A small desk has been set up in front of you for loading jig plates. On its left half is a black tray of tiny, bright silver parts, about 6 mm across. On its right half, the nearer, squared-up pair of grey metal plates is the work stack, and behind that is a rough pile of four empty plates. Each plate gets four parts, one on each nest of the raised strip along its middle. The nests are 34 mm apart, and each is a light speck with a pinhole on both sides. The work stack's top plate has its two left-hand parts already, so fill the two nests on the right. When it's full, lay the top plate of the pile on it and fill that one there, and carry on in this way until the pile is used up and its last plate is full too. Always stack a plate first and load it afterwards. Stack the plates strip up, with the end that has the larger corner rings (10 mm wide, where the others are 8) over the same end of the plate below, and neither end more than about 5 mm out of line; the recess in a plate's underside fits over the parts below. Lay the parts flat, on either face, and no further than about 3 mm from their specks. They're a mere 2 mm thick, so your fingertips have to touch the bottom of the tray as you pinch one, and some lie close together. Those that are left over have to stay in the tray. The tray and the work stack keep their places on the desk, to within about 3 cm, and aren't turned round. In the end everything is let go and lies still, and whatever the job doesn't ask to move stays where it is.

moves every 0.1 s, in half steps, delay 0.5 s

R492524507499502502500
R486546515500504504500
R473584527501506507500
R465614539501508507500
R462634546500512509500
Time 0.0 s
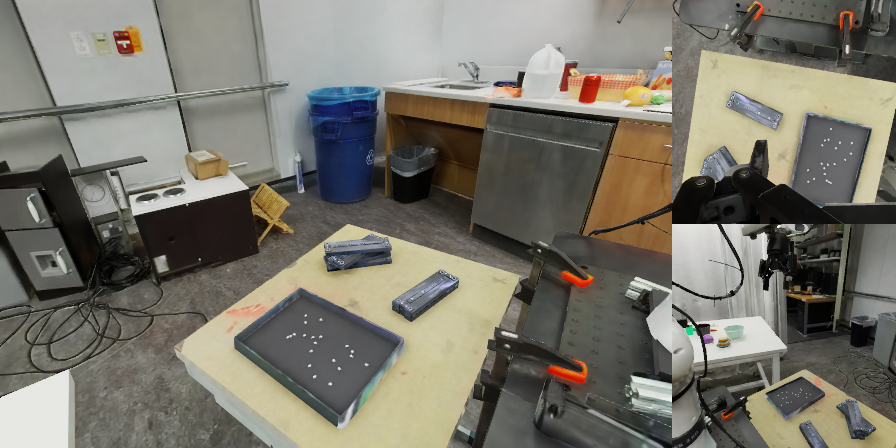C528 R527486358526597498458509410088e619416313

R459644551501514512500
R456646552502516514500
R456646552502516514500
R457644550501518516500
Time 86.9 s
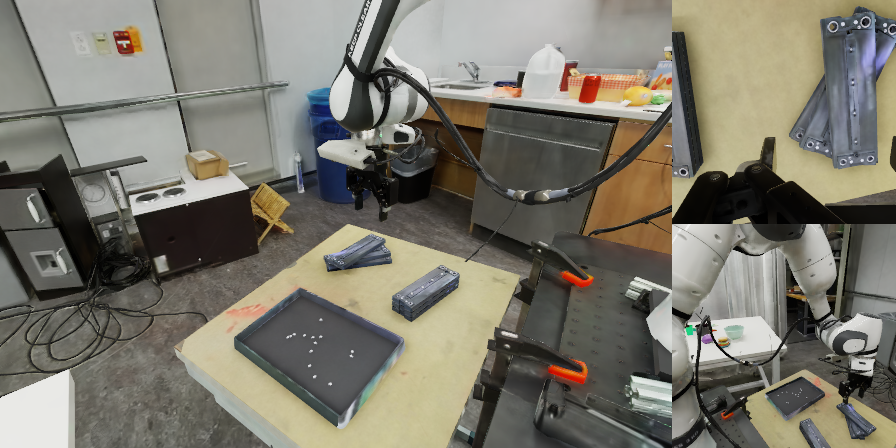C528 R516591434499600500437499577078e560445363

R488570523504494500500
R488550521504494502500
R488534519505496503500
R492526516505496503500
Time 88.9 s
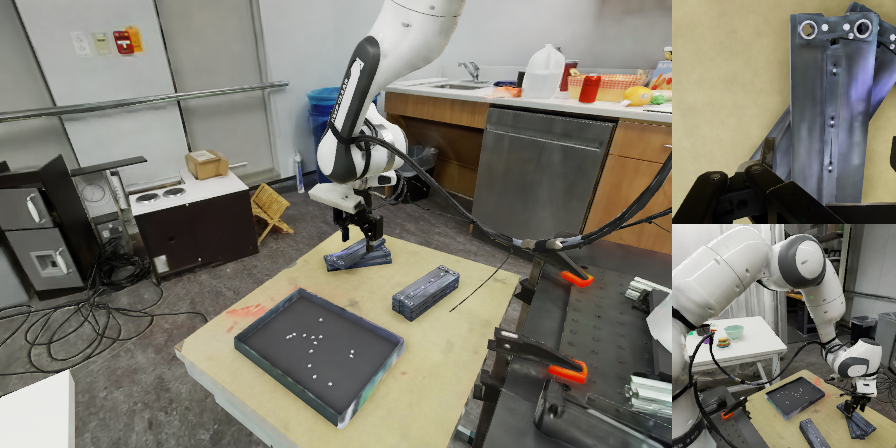C528 R509616440499600501428499570078e552466373

R502496496
R502496496
R502496496
R502496496
R502496496
R502496496
R502498496
R502498496
R504498497
R502498496
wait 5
R500506500
R500510500
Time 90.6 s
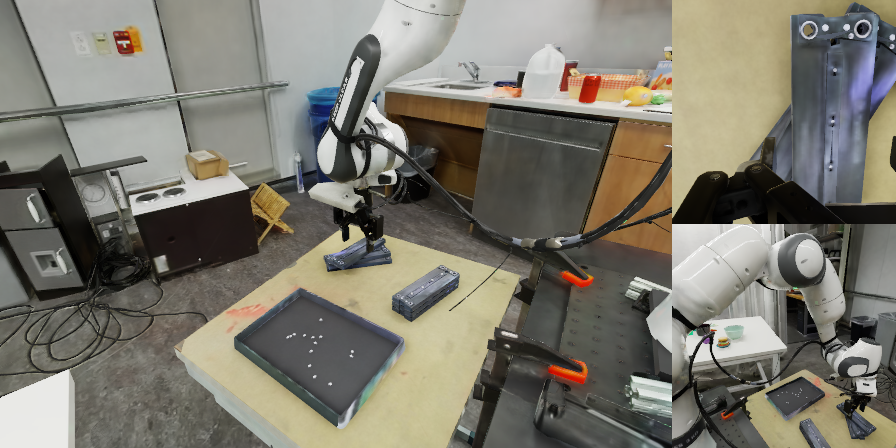C528 R509616440499600500428499570078e552466373

R499512502
R499516502
R500516504
R500516504
R500516504
R499516506
R499516506
R497514505
R496512507
R493508510
R493504510502500501460
R496502509502500501460
R497500505500500500460
R500498504500500500460
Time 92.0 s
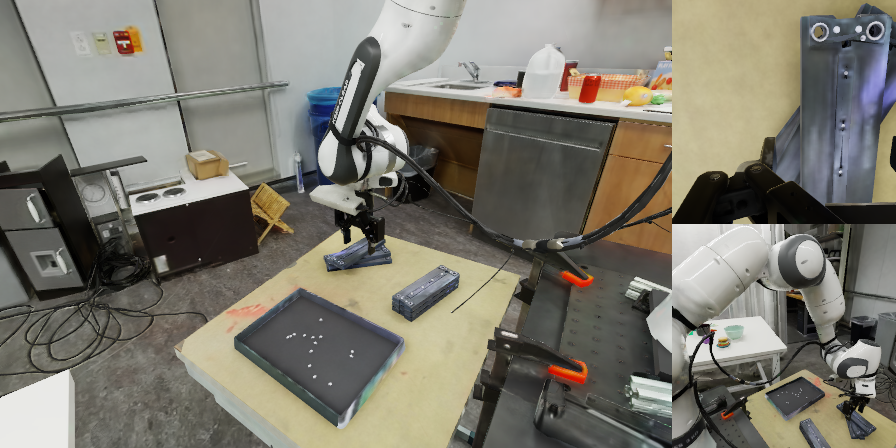C528 R510617439500600500428500570078e552466373

R501498503500500500460
R502498501500500500460
R502498501500500500460
R502498501500500500460
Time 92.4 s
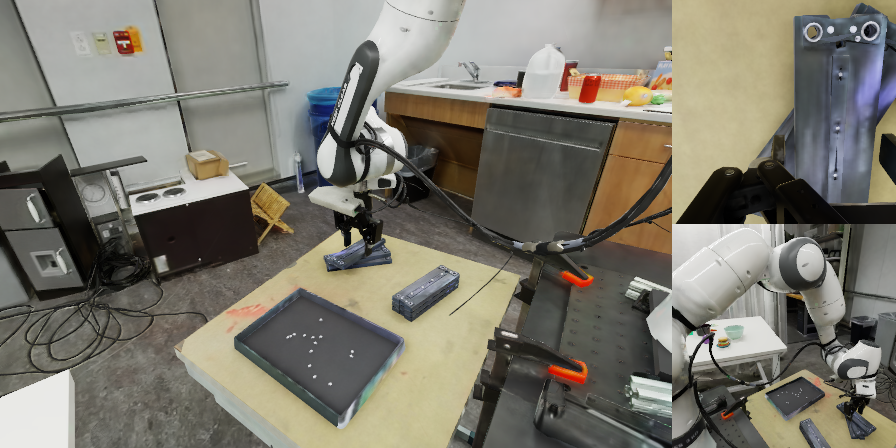C528 R509618440500600500428500570062e552467374

hold
hold
hold
hold
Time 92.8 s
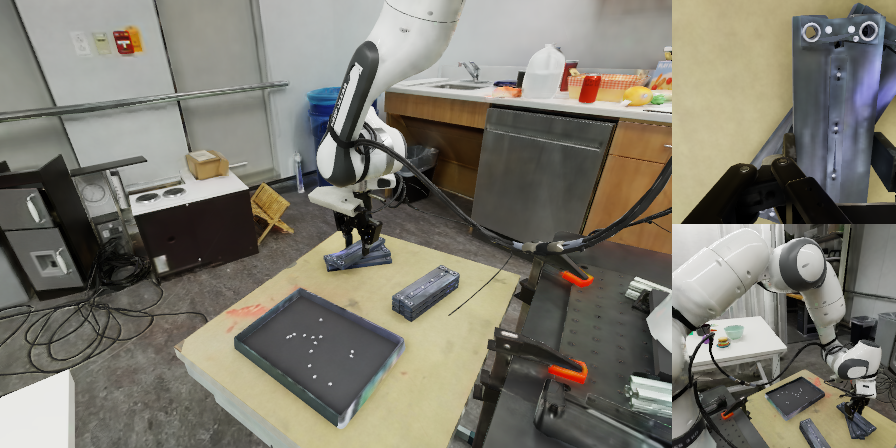C528 R509618440499600500428499570054e552467374

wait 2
R501470498
R501444498
R507430490500492500490
R517420479499482497490
R532430462499472497490
R542442452498464495490
R548456448498456495490
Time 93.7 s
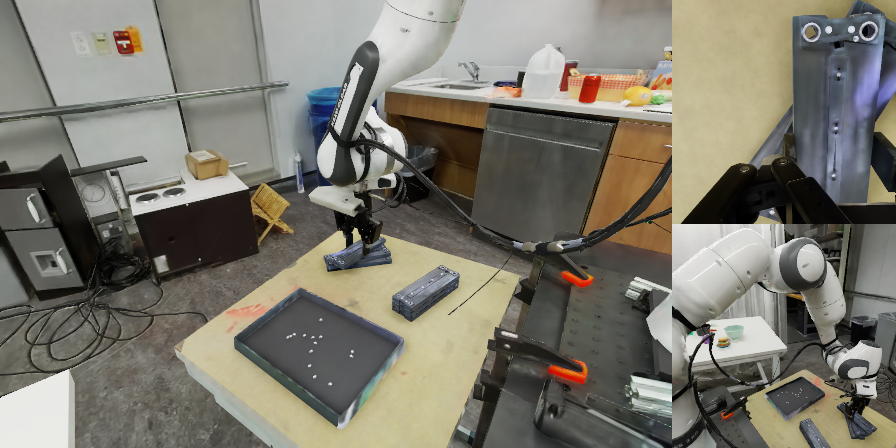C528 R509618441499600500428499570054e552467374

R546464447500452496490
R544470448501444498490
R542472452500440500490
R542472452502432501490
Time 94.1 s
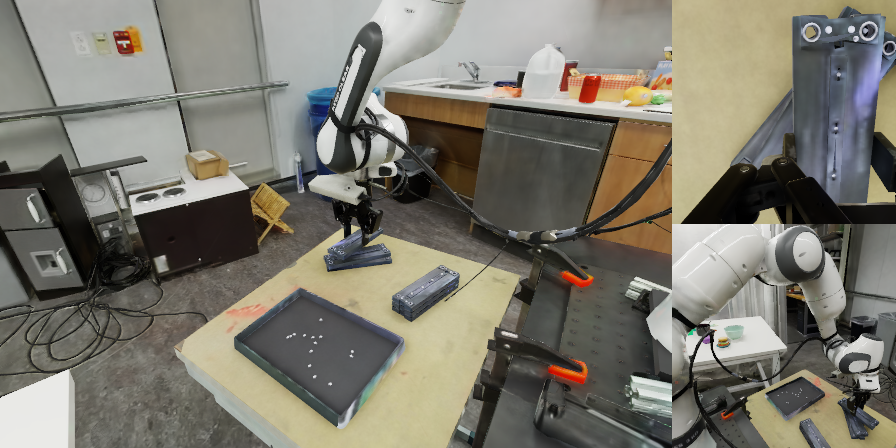C528 R509611441498600501423498564054e554462372

R543472454502426501490
R543472454502418501490
R541472453502412501490
R538472454502406501490
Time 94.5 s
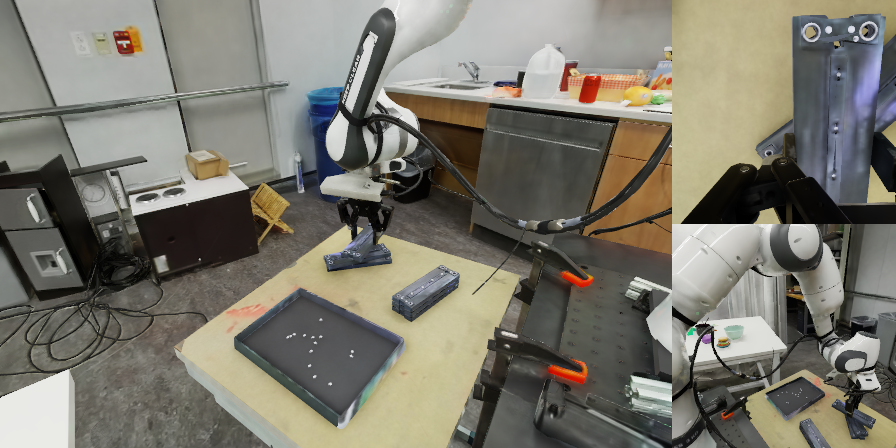C528 R514608435500600500410500543054e557456371

R538472454502400501490
R538474454504396502490
R538476454504392502490
R539476453504390502490
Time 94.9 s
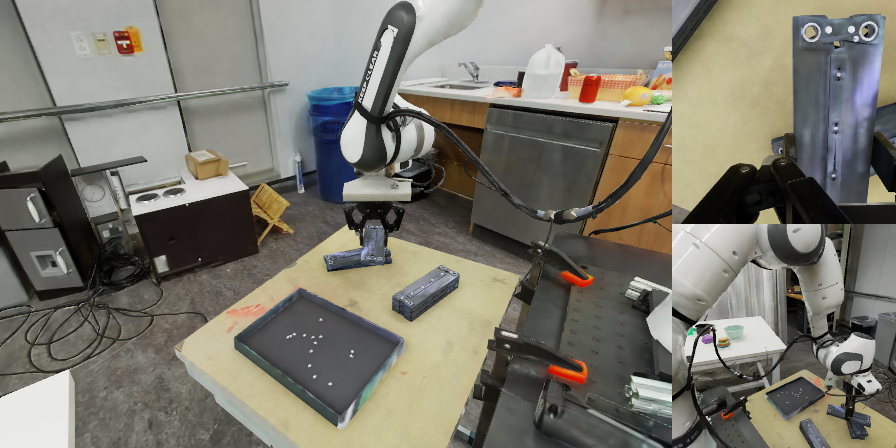C528 R519608430500600499400500507054e561453373

R539476453502388501490
R537476453502390501490
R537476453501390503490
R536476455503394504490
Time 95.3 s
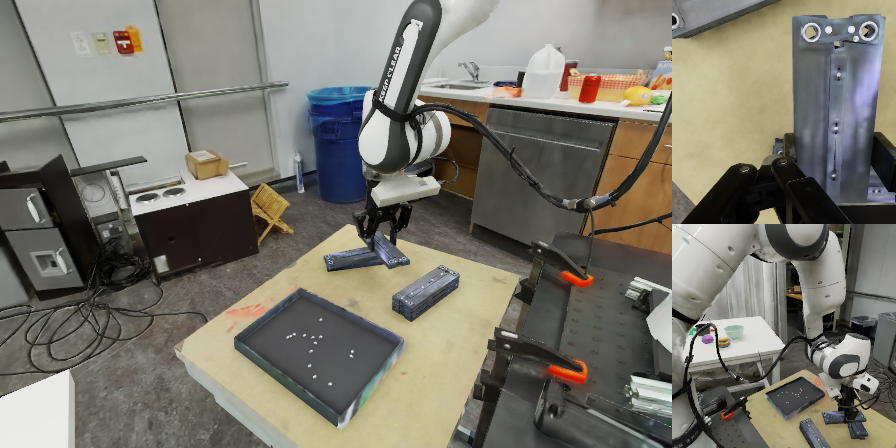C528 R523607425500600498409499459054e567450374

R536478455503398504490
R536478455503404504490
R535480453503408504490
R535480453503416504490
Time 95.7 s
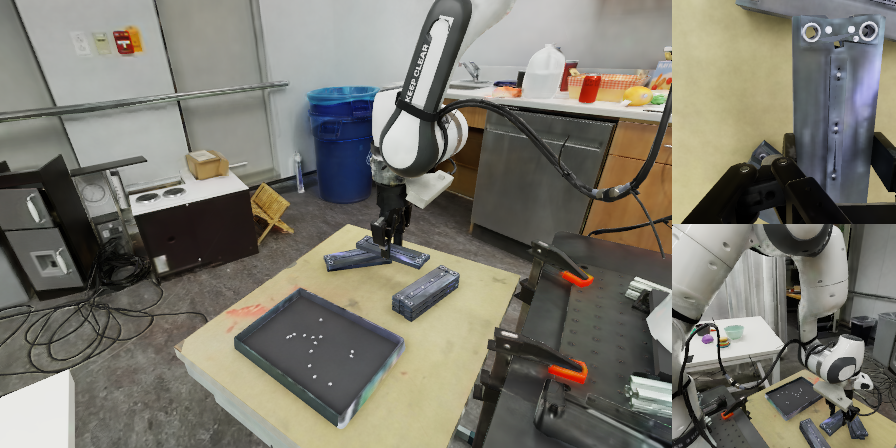C528 R528607420501600498444499417054e572447376

R534480454503422504490
R534482454503430504490
R532482453503436504490
R532486453503442504490
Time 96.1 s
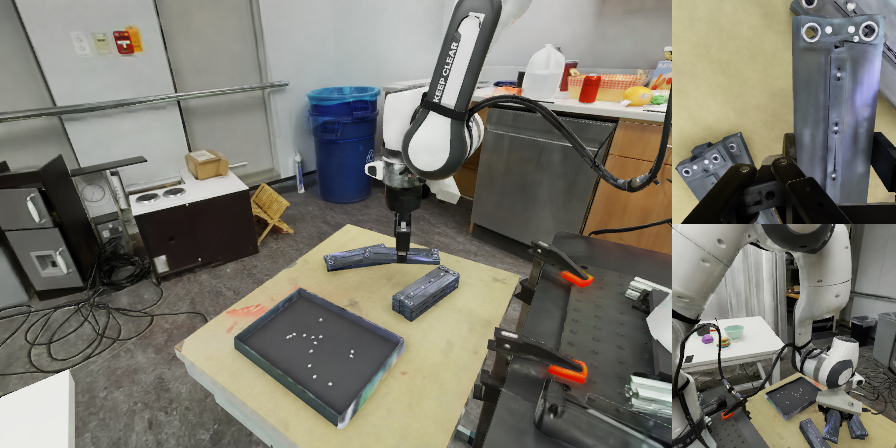C528 R533607415501600498492498400054e577446378

R531488455504446502490
R532492458504452502490
R533496461504456502490
R525506468504468502490
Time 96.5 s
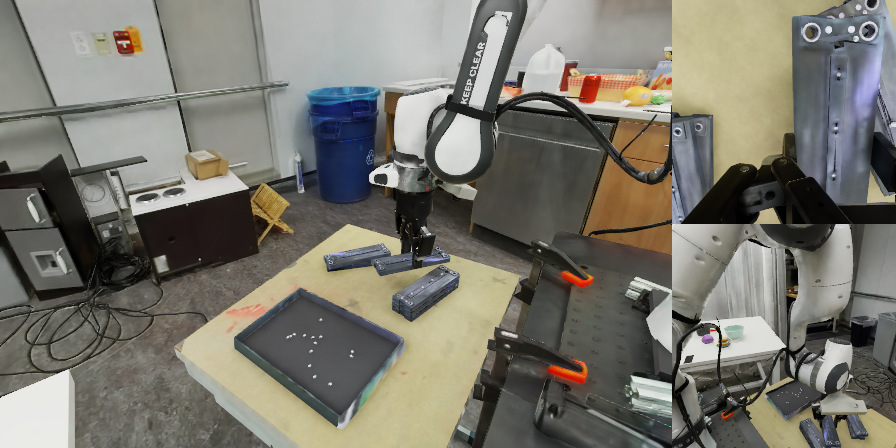C528 R537608410501600498530498405054e580444379

R518514473503478504490
R506516479503486504490
R500520482501492503490
R498516486501494503490
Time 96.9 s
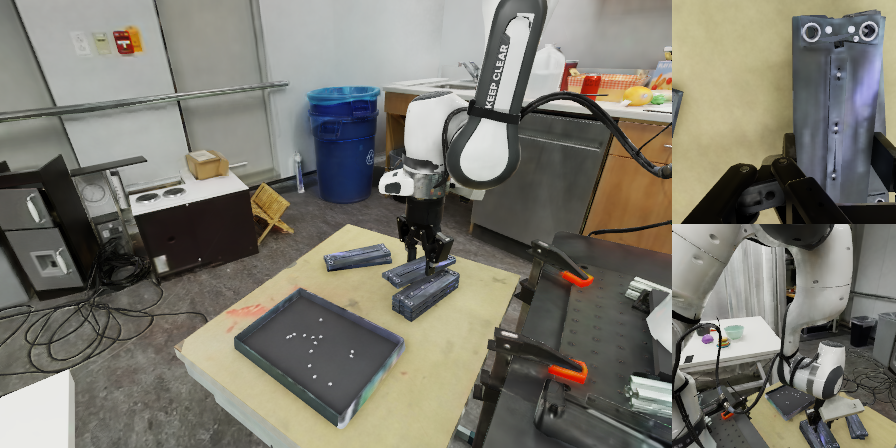C528 R542609404501600498553498415054e581444379

R496510489
R494504495
R494502495
R494500495
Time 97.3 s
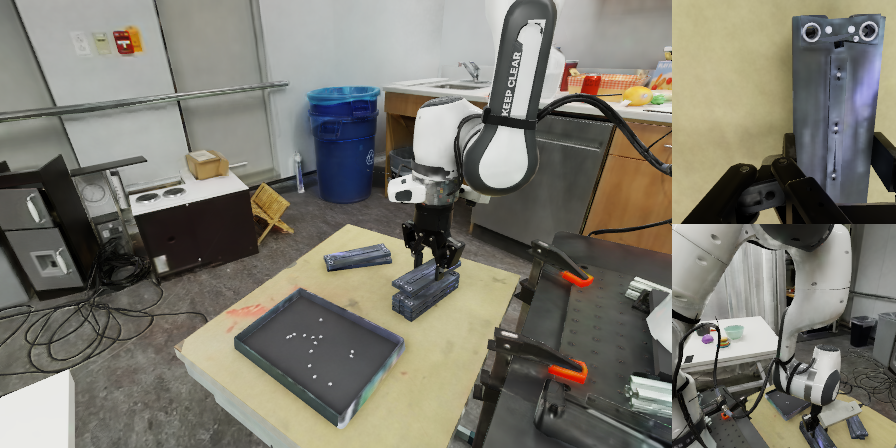C528 R545611402502600499561498421054e579445379

R494500495
R494500495
R496502494
R498502495
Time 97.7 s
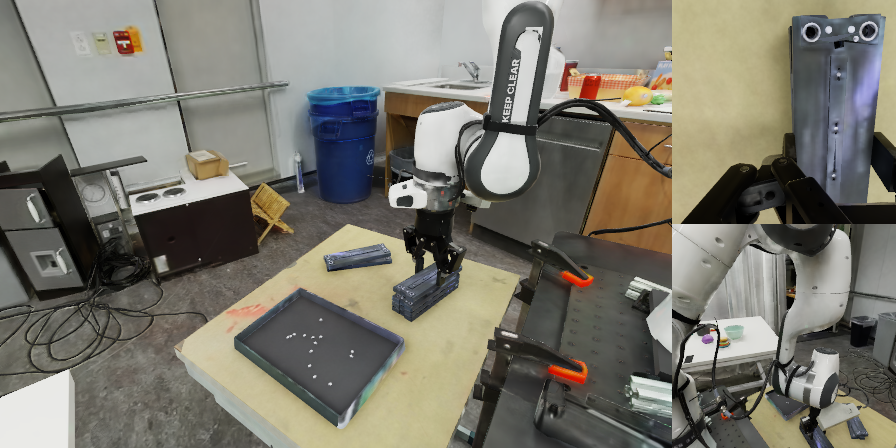C528 R545613401502600498562497422054e578446379

hold
R501502498
R500504500
R502504501
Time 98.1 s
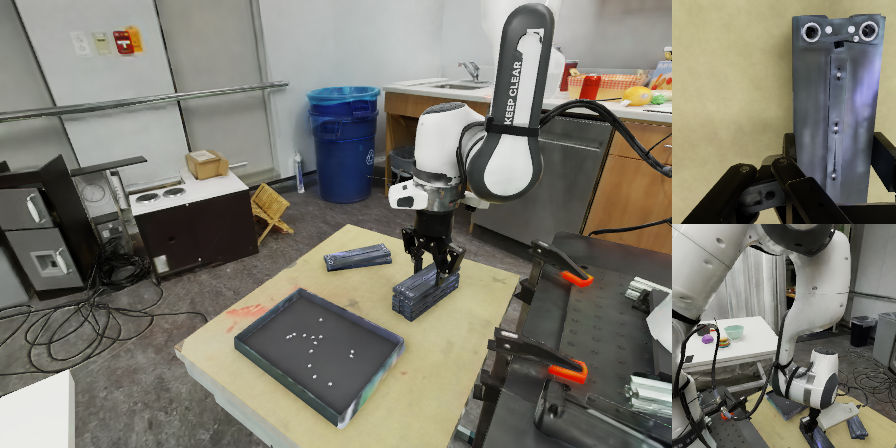C528 R545613401501600499564499423054e577447379

R500506500
R500508500
R499508502
R499506502
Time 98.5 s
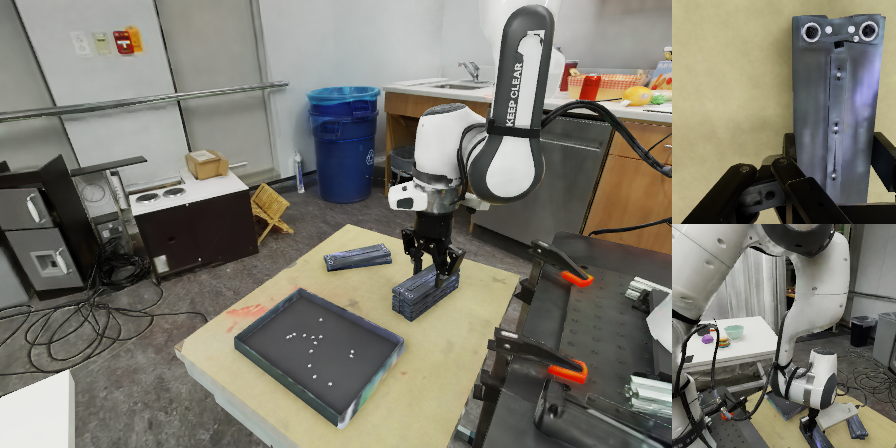C528 R544614400500600499563499423054e576447379

R498504504
R498502504
R496502504
R496502504
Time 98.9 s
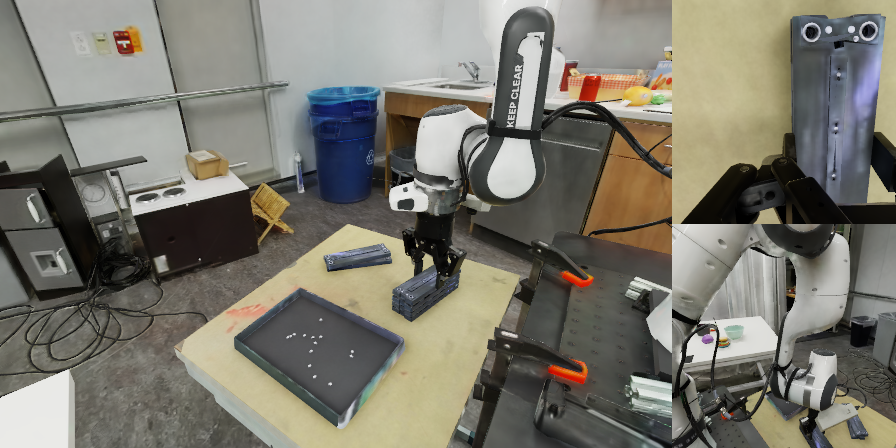C528 R545614400500600499563499422054e576448379

R496502503
hold
hold
hold
hold
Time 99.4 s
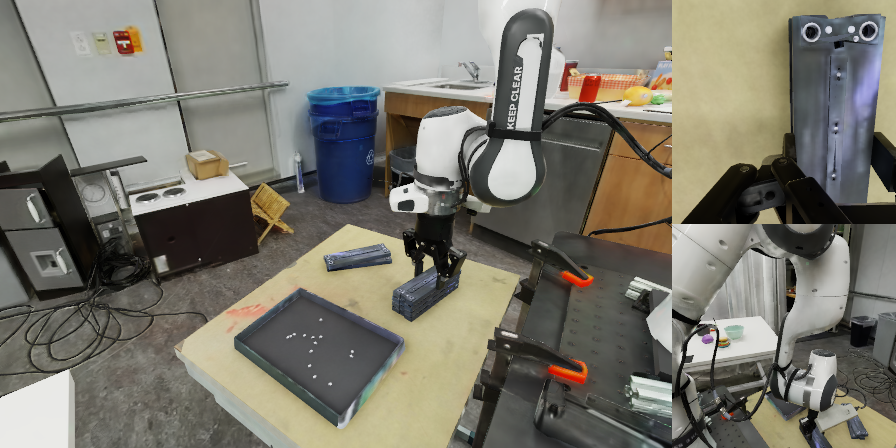C528 R545615400500600499563499422054e575448379

R500500500500500500535
R500500500500500500535
R500500500500500500535
R502500501500500500528
R503502499500500500520
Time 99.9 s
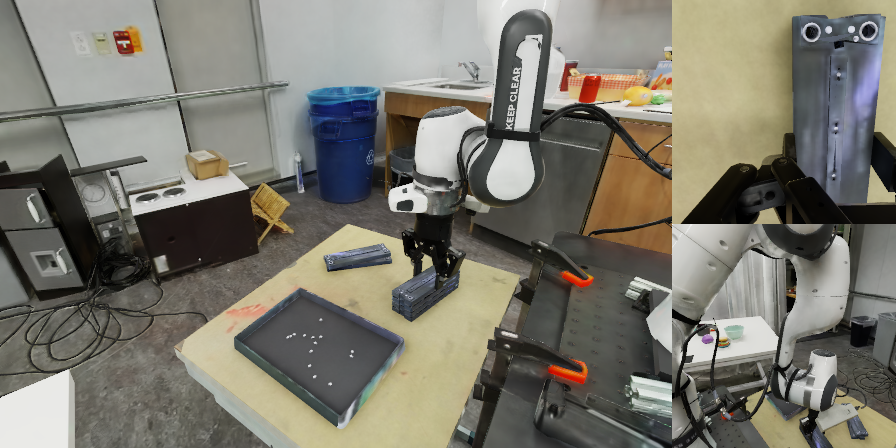C528 R544615400500600499563499422054e575448379

R503502499500500500511
hold
hold
hold
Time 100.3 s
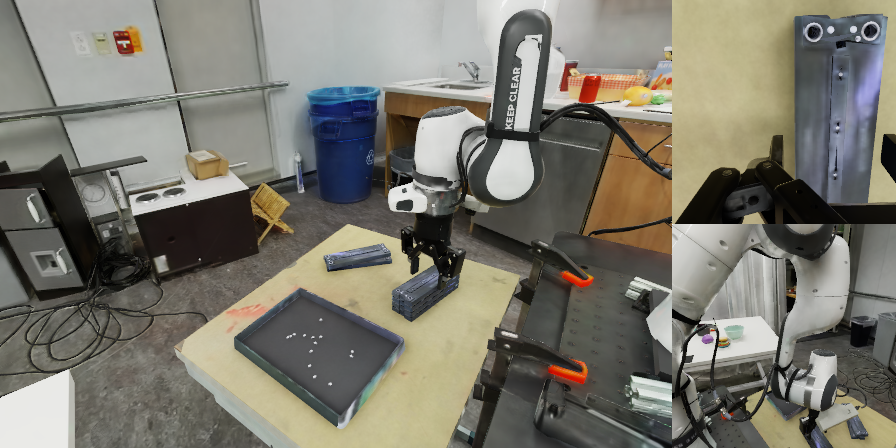C528 R544615401500600499563499423073e575448379

hold
hold
hold
hold
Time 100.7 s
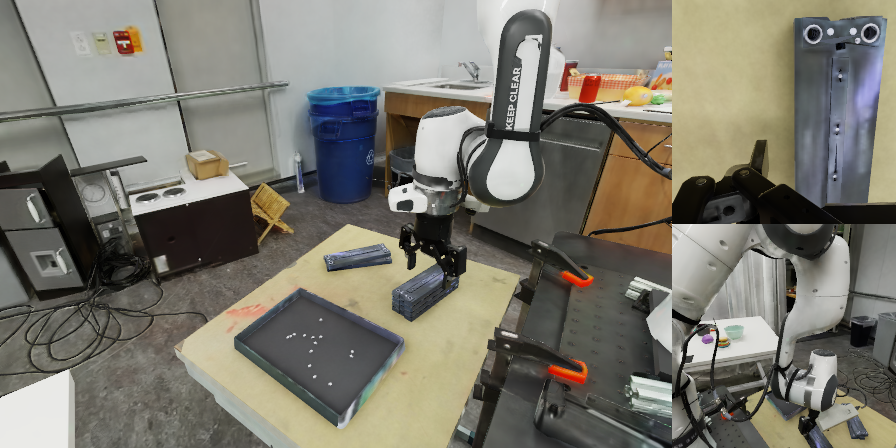C528 R544615401500600499563499423088e575448379

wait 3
R500470500
R500440500
R474418471500508500460
R455402442499514497460
R432416408500526496460
R416434382499536493460
R408458371499550493460
R403474367498562490460
R401484370498574490466
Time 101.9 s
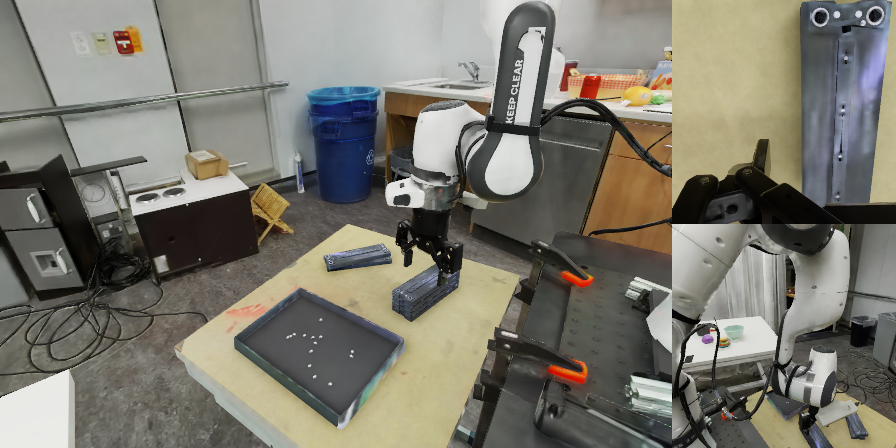C528 R541611400498600499562501422081e576445377

R401488375499580493475
R400498383499584493484
R399508389501584494493
R403534398502576492500
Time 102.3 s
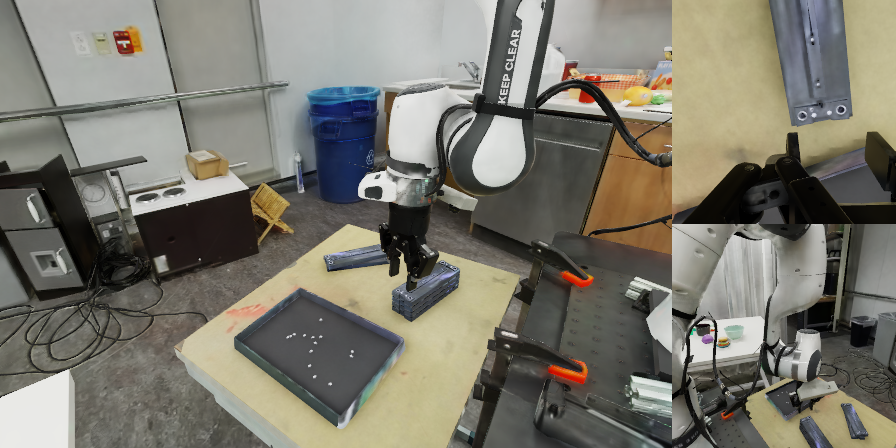C528 R525603384497600499547501412045e572439367

R405558404500570491500
R429580427499558493500
R449594450499550493500
R474590480499534493500
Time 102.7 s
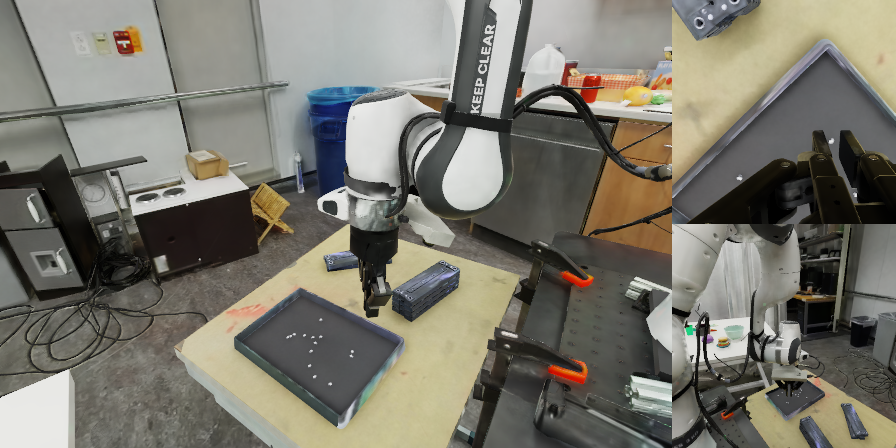C528 R508602363497600499510499400015e560439354

R486578497498524495500
R492560507499514497500
R496544509498508499500
R496528504
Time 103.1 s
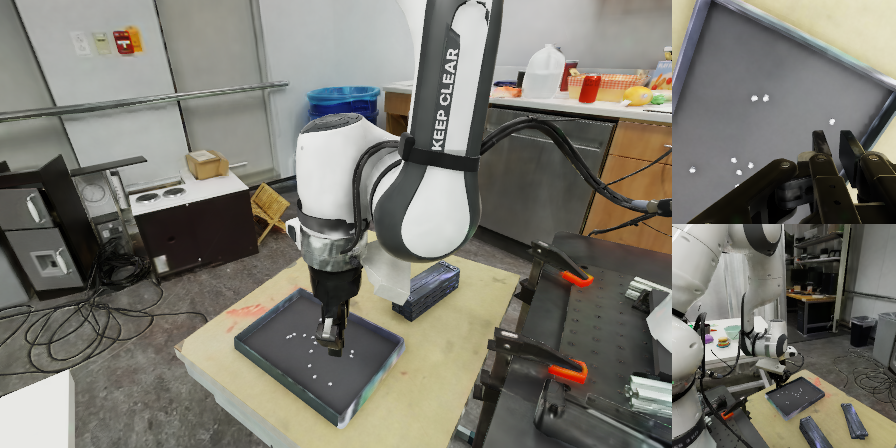C528 R495608348497600500477499403015e549445343

R496516498
R497508496
R499504497
R499504497
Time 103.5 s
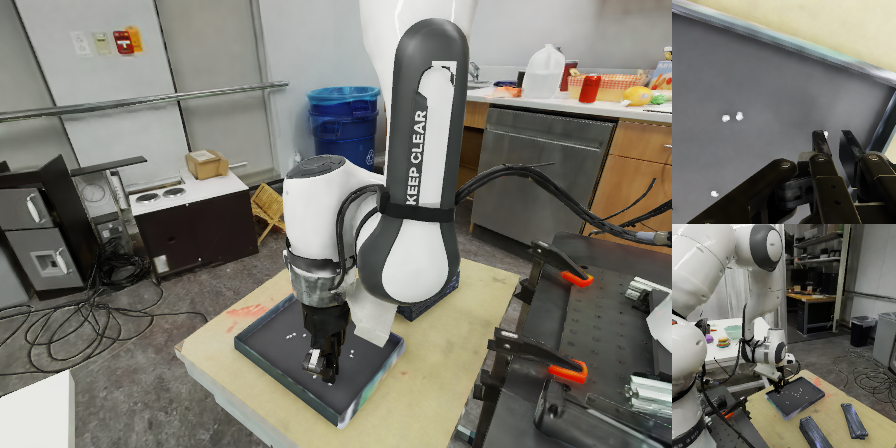C528 R493618346499600500467499406015e542453341

R499504497
R502506496
R502506496
R502506496
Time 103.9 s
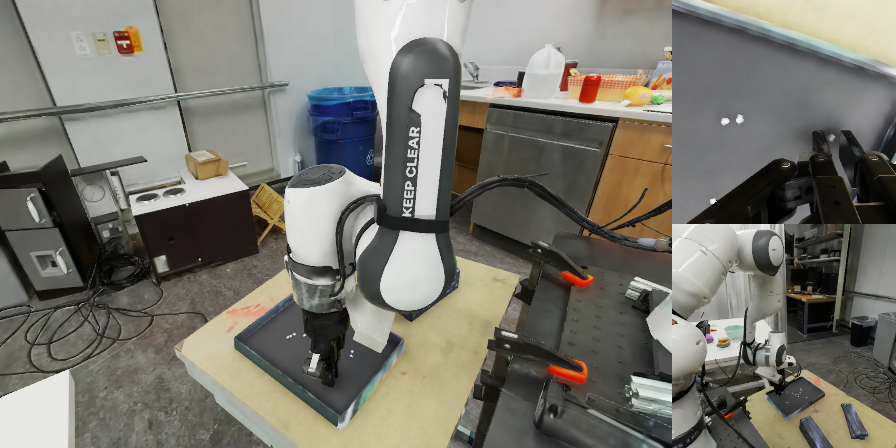C528 R492621347499600500466499406015e541456342

R501506498
R500506500
R500506500
R502506501
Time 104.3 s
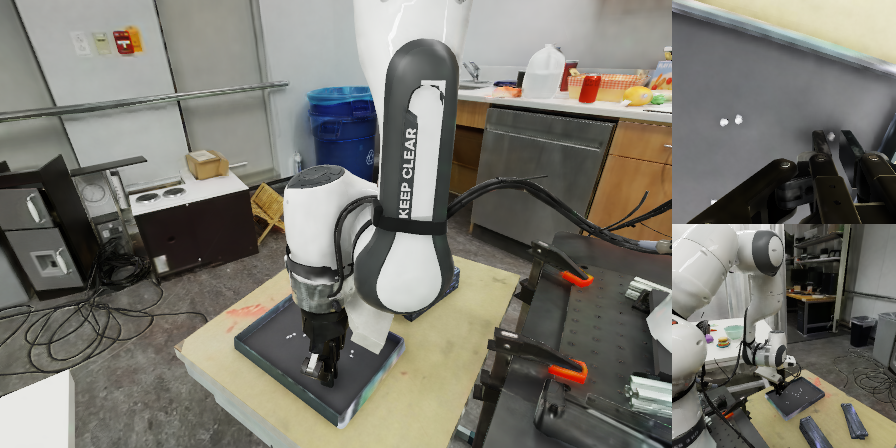C528 R492621347499600500464499407015e540456342

R502506501
R500504500
hold
hold
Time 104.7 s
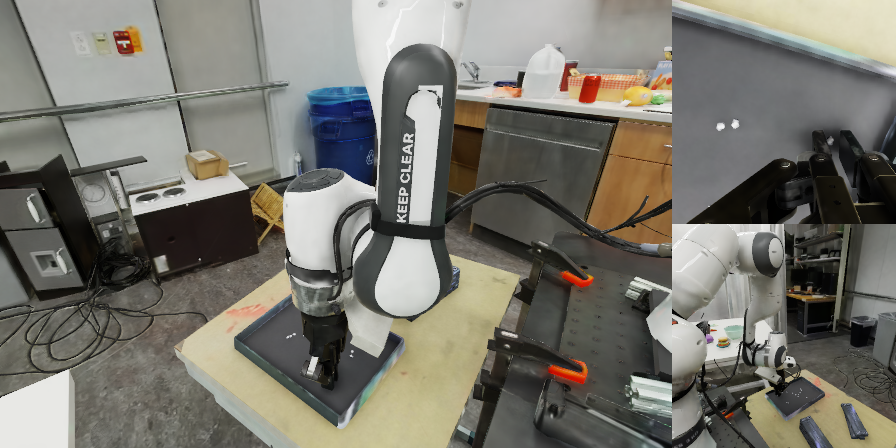C528 R492622346499600499464499407015e540457342

hold
R500502500500498500484
R500504500500498500484
R502504501500500500487
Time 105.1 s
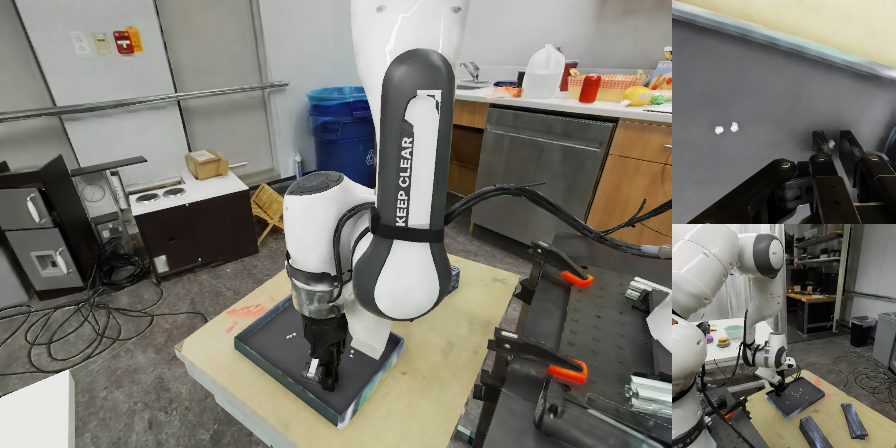C528 R492623346499600499464499407015e539458342

hold
R502476501
R502448501
R522412520500502500496
R543380539501506498496
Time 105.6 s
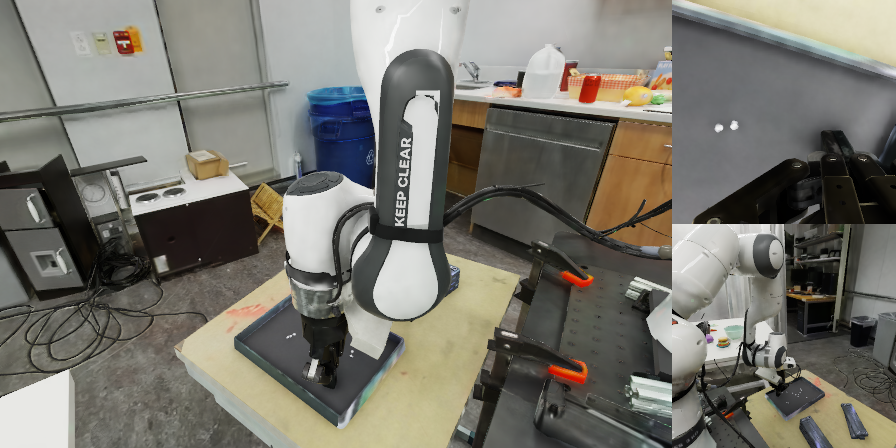C528 R492623346499600499464499407004e539458342

R584378569500512496496
R616388594498516495496
R639414607497520496496
R649436610497524496496
R648454607496530498496
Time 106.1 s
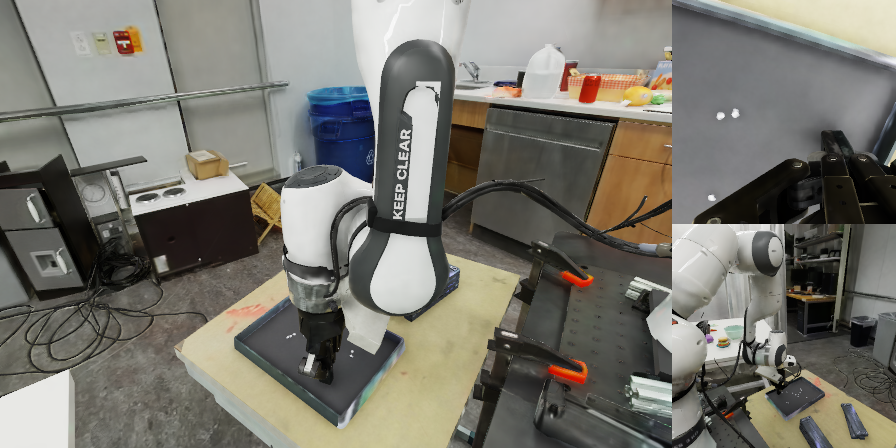C528 R491619348498600500464499407004e541455342

R641464604498532499496
R633472604499534502496
R631476605499536502496
R628478606501534503496
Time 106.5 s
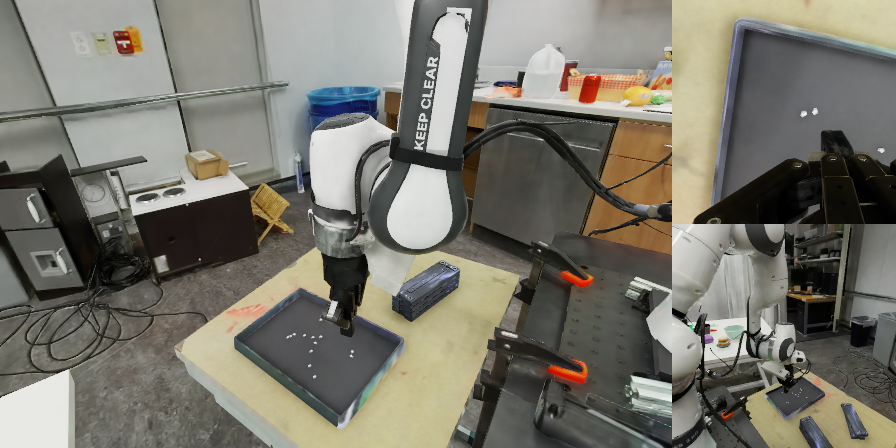C528 R503607362499600500456500410004e552444348

R627478608501532503496
R624482606501528503496
R619486602501526503496
R601494584501522503496
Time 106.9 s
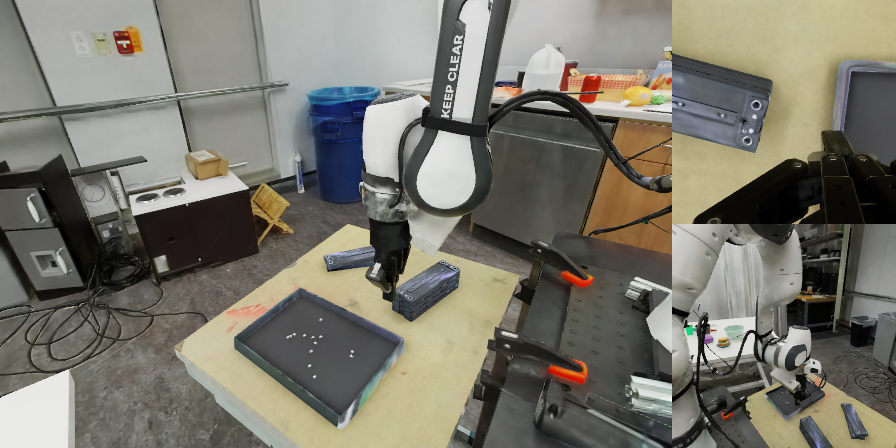C528 R522605380501600499442500419004e562439357

R582502570501518503496
R552514544501512503496
R529526528501506503496
R512532513
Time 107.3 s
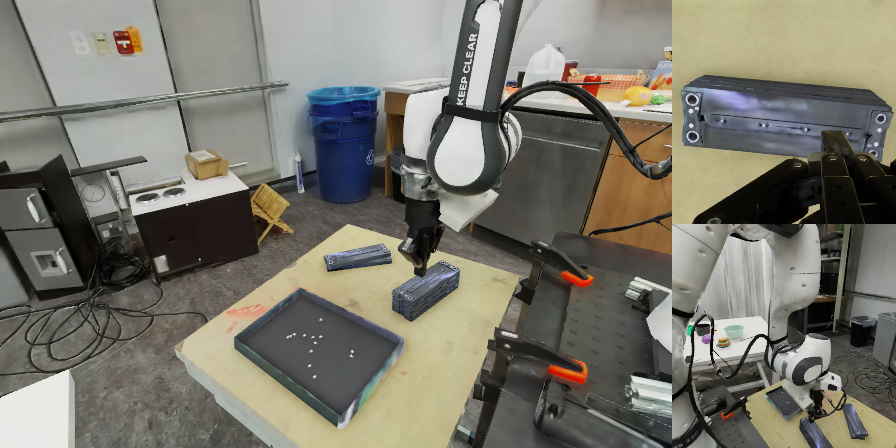C528 R540605397501600499429500429004e571438366

R504532504
R503524504
R503514504
R502506505
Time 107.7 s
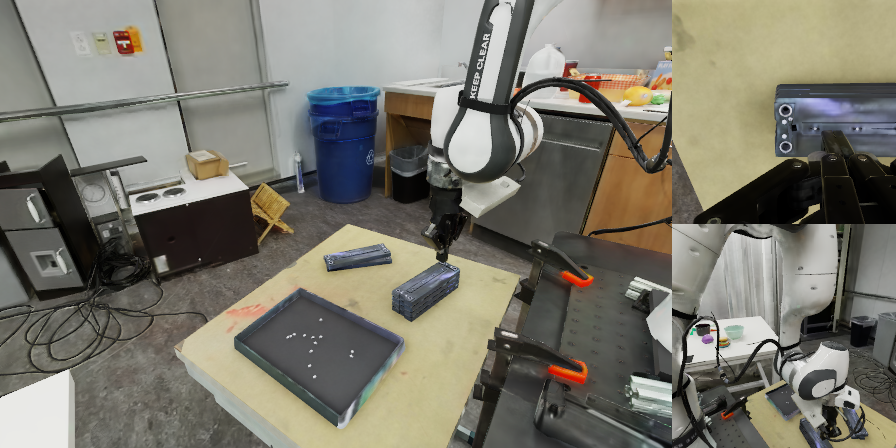C528 R553605408500600500423500436004e579439372

R504502506
R504500504
R504500504
R505502503
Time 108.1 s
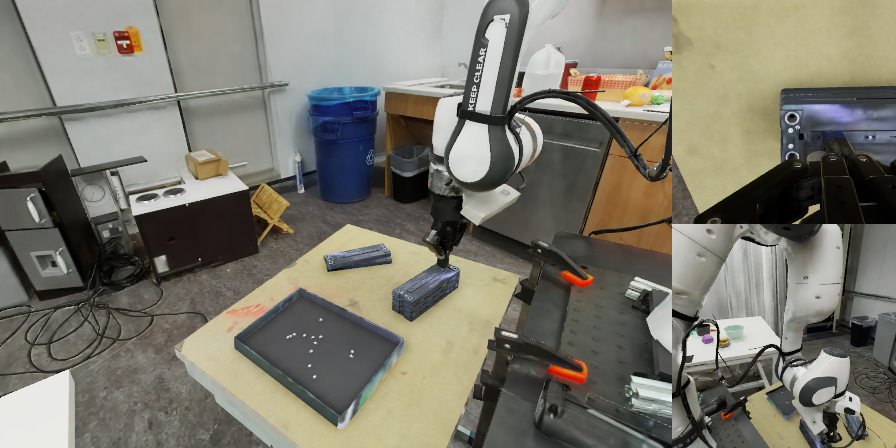C528 R553609408500600499423499436004e578442375

R504504500
R503504499
R501506498
R501506498
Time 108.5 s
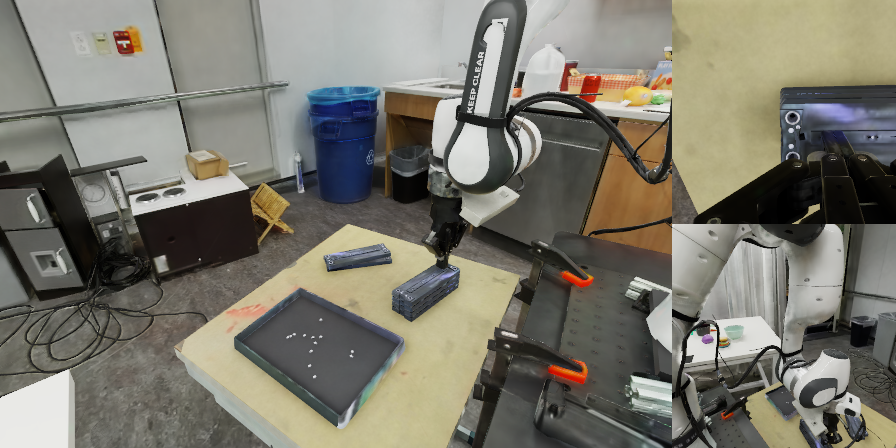C528 R553610409500600499423499437004e577443376

R500504500
hold
hold
hold
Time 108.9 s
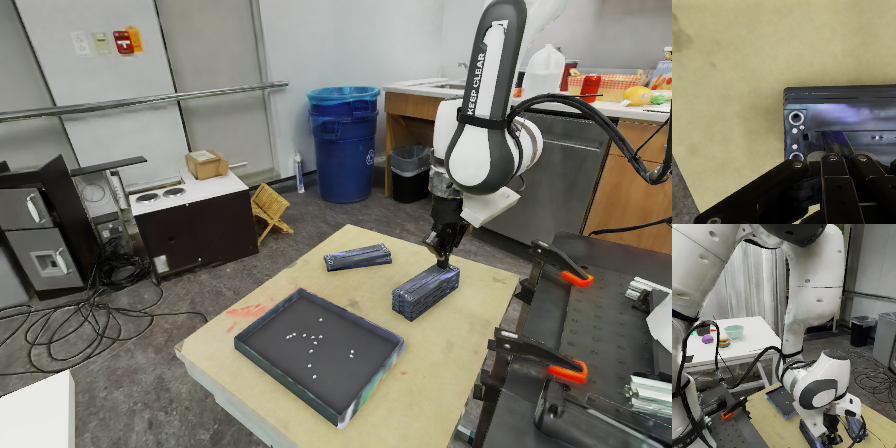C528 R554610409499600500423499437004e577443376

hold
R500502500500500500514
R500502500500500500512
R500500500500500500512
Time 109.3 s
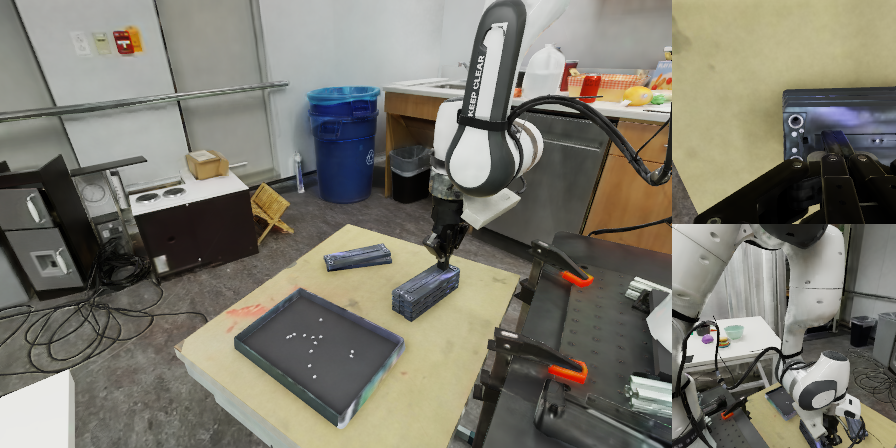C528 R554611409499600500423499437004e577444377

hold
hold
hold
hold
hold
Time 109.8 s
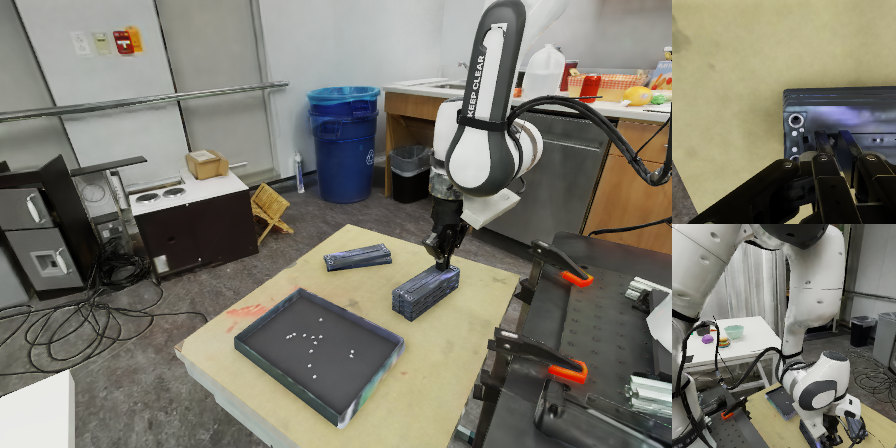C528 R554611409499600500423499437014e577444377

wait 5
R500472500
R499444497
R463428471
R432420439
R398434404
R377450383496504496500
R369468372496504496500
R370480375496506496500
